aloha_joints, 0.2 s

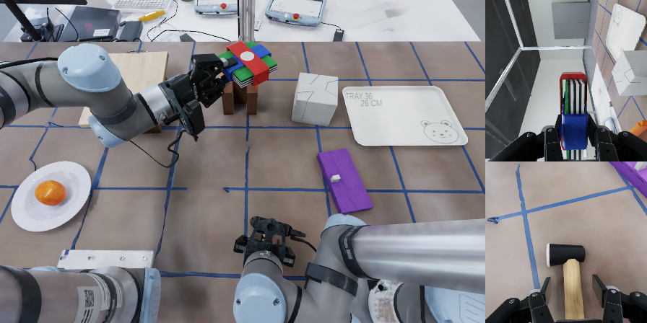R joints 155 -85 147 -160 -120 77, 150 -52 39, 48 -12 -87, -24 -97 0, 56. L joints -89 -86 -122 -152 -35 270, 480 37 319, 59 -80 -1, 1 1 -100, 30. Camera 4 -2 725, 49 2 -87, 2 -100 -1
[-1.547, -1.504, -2.123, -2.647, -0.619, 4.720, 0.37, 2.698, -1.478, 2.565, -2.786, -2.102, 1.347, 0.69]

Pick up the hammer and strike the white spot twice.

[-1.547, -1.504, -2.123, -2.647, -0.619, 4.720, 0.00, 2.685, -1.411, 2.583, -2.875, -2.100, 1.331, 0.69]
